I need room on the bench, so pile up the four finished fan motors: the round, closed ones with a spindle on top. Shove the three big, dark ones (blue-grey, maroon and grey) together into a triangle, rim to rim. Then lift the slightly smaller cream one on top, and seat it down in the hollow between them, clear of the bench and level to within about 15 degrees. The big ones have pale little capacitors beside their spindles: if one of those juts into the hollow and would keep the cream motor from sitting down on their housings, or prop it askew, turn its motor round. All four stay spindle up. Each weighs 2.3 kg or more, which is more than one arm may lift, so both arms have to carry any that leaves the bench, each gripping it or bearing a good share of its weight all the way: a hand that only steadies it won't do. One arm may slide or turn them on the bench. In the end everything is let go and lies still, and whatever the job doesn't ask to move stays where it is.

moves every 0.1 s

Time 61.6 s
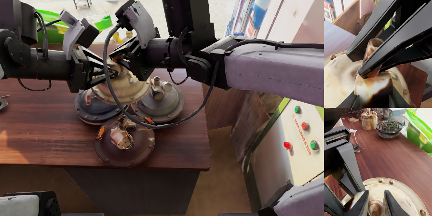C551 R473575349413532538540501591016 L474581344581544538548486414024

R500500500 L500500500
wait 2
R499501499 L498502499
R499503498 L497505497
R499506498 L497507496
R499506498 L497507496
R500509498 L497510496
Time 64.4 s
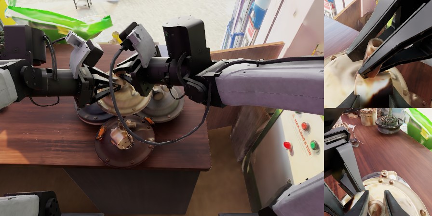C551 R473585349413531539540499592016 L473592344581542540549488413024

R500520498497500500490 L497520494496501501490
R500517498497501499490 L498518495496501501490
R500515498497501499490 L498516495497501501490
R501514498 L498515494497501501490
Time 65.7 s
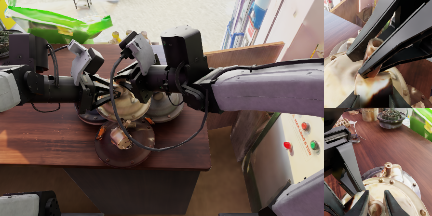C551 R472590348413533537540502592016 L473596343582544538548486413024

R501505501500500501490 L502506502
R501508501 L502509502
R501509500 L502510501
R501509500 L502510501
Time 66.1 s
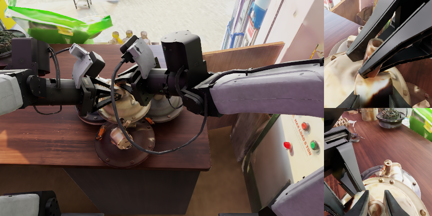C551 R472593348413532538540501591016 L473599343581544538548487413024

R501509500 L502510501
R501509500 L502510500
R501509500 L502510500
R501507500 L502507500
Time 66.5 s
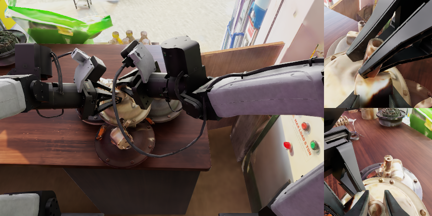C551 R472595348413532538540501591016 L473602343581544538548487413024

R501507500 L502508500
R501509499 L502510500
R501510499 L502511500497499500490
R501510499497499499490 L502511499496499500490
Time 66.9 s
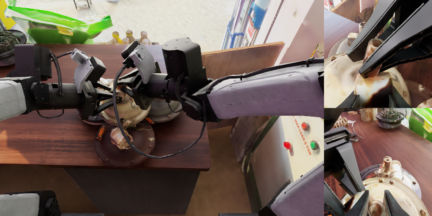C551 R472595348413530539541500591016 L473602344582542539547489413024

R501510499497499499490 L502511499495499500490
R501509499497499499490 L502511499495499500490
R501510499497499499490 L502511499495499500490
R500510499497499499490 L502511499495499500490
R500510499497499499490 L502511499495499501490
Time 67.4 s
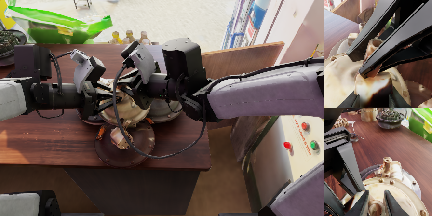C551 R472595348413530539541500591016 L473602344582542539548489413024

R501509498497499499490 L503511499495499501490
R501509498497499499490 L502510499495499501490
R502508498497500498490 L502510499495499500490
R502508498497500498490 L502510499495499500490
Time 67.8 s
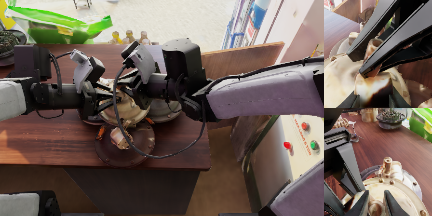C551 R472595348412529538540500592016 L472602344582542540548489413024

R501502499499500500527 L501505499498499500537
R499497500501500501527 L499500500500500500537
R500498501502501500520 L498505498495498501528
R500504501503501497500 L496514498488494502500
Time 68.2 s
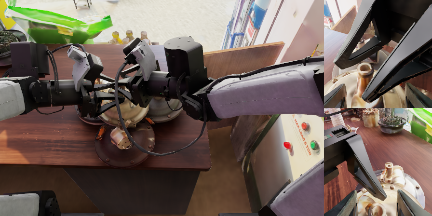C551 R472593348411526537540505592041 L474597344586534538540501409059

R510498496504501495500 L487508495485492502500
R519490492505501495500 L477500492484491502500
R528481490506501495500 L469492492486489503500
R532480488506501495500 L467491491488489505500
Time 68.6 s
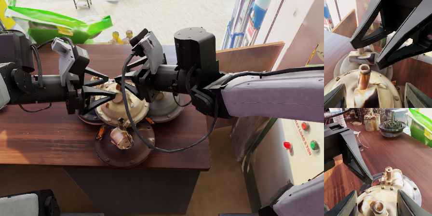C551 R477585346410524537539506592041 L469589341586533538541497409060

R530488487505501493500 L468493491488487505500
R527493487505501493500 L470495492488486506500
R527494488505501493500 L471497491486485505500
R528493489506501493500 L470497490484484504500
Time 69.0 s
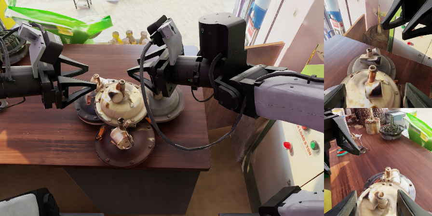C551 R486577342410524537540508591041 L461578338583532546549500413060

R528491489506501493500 L469497490483484503500
R527488490507500493500 L469497489483484503500
R517493494507500493500 L478507493484488503500
R508495499509500494500 L487517496484491503500
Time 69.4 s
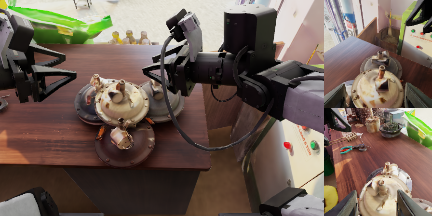C551 R493572338411526537540509591041 L454570336578531555557503418060

R502500502509500494500 L493525496481493501500
R502504504508501494500 L493526496478493500500
R502504504507501494500 L493527496478492500500
R503505504507501494500 L493527497478492500500
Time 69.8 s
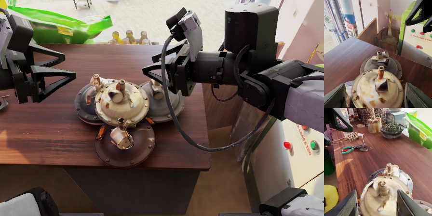C551 R493572337410526536539508592041 L454570335578531555556503418060

R503503505507502494500 L492527498479493501500
R502502505507502496500 L492525498481493501500
R501501504505501497500 L493521500485494502500
R501501502503501498500 L495515500490496502500
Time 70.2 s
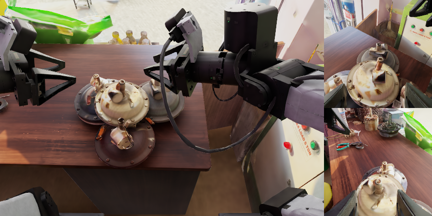C551 R494573338412527538540502592041 L453573335576538554560494420060

L497512499492497501500
L498508499495498501500
L500505499
hold
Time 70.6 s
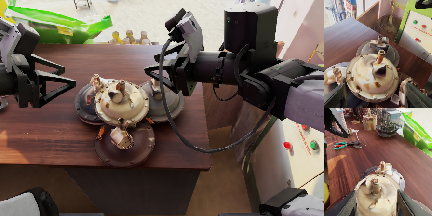C551 R494573339412528539541500591041 L452576335574542553562489422060

hold
L501498500
L501498500
L501498500
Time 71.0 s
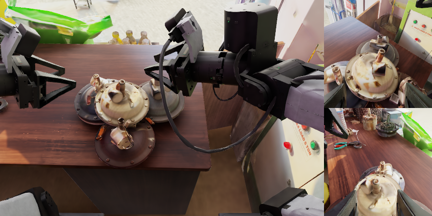C551 R494573339412528539541500591041 L452577335574542553562489423060

L501498500
L501498500
L501498500
L501498500
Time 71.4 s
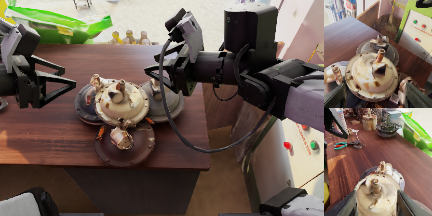C551 R494573339412528539541500591041 L452577335574542553562489423060

L501498500
L501498500
L501498500
hold
